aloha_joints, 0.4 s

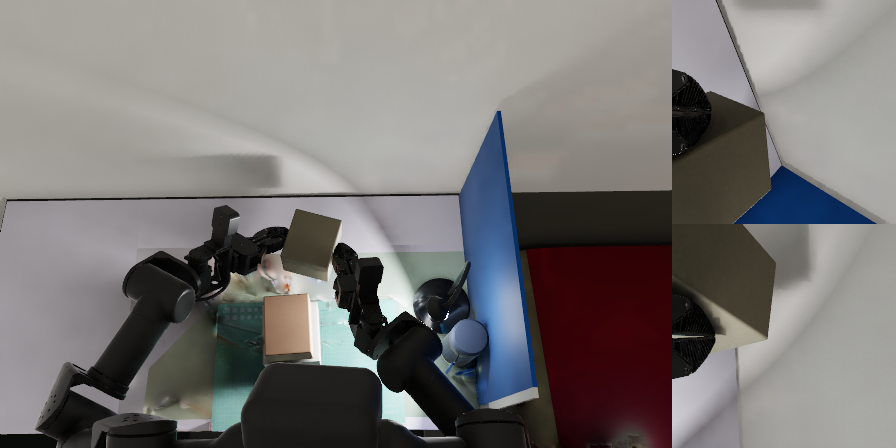R joints 3 -21 36 -112 -38 19 -35, 464 -36 189, 86 22 -46, 13 -97 -22, 0. L joints -16 40 -29 -102 49 38 -11, 501 97 194, 53 -65 -54, -61 -74 29, 0. Camera 28 -30 1456, 37 0 -93, -1 -100 -1
[-0.274, 0.693, -0.505, -1.782, 0.859, 0.667, -0.194, 0.00, 0.046, -0.361, 0.629, -1.950, -0.671, 0.338, -0.604, 0.00]

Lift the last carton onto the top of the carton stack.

[-0.104, 0.873, -0.263, -2.104, 1.121, 0.784, -0.041, 0.00, 0.036, -0.352, 0.663, -2.237, -0.743, 0.556, -0.771, 0.00]
